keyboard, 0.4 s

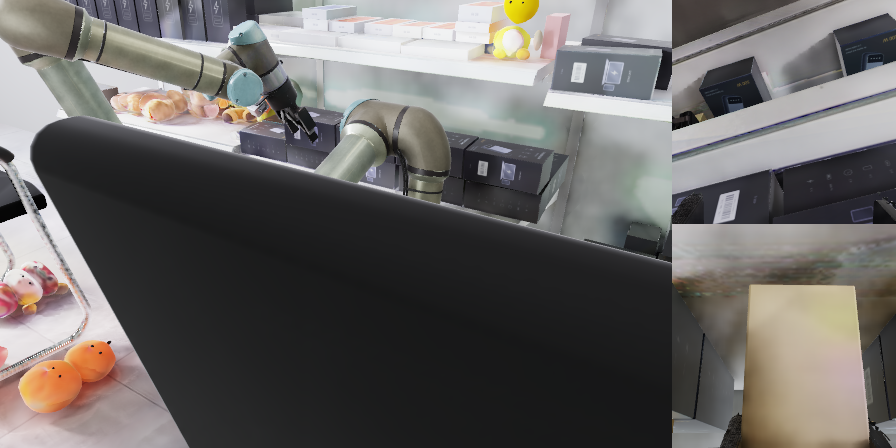R 229 765 1378, 50 44 75, -83 0 56, 58. L -81 427 1376, 41 87 29, -58 0 81, 87. Camera 1012, 0 45 89, 100 0 0

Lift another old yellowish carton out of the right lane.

R> a3 r9 s4 x1
